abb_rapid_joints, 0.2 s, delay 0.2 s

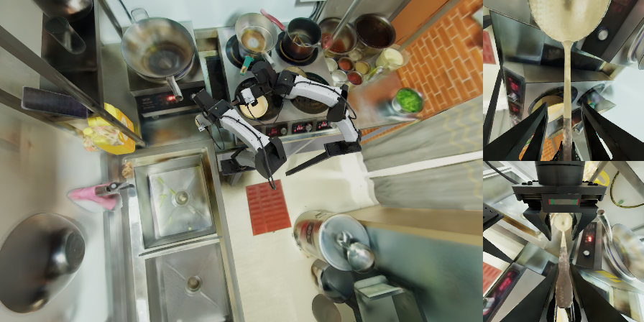R joints 60 140 136 -37 -26 -54, 259 292 530, -3 81 -59, 82 36 45, 17. L joints 33 63 50 -55 25 -81, 238 371 493, 51 -16 -84, 82 37 43, 50. Camera -185 423 1288, 21 -13 -97, -19 -98 9
T_ROB_R: MoveAbsJ [59.8,140.2,136.3,-36.7,-25.8,-54.3], vmax, fine, tool0;
T_ROB_R: g_MoveTo 16.6;
T_ROB_L: MoveAbsJ [33.1,63.2,50.1,-54.8,24.9,-81.0], vmax, fine, tool0;
T_ROB_L: g_MoveTo 49.8;

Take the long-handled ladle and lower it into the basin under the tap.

T_ROB_R: g_MoveTo 0.0;
T_ROB_L: MoveAbsJ [30.5,65.2,47.8,-49.1,23.3,-82.9], vmax, fine, tool0;
T_ROB_L: g_MoveTo 50.2;
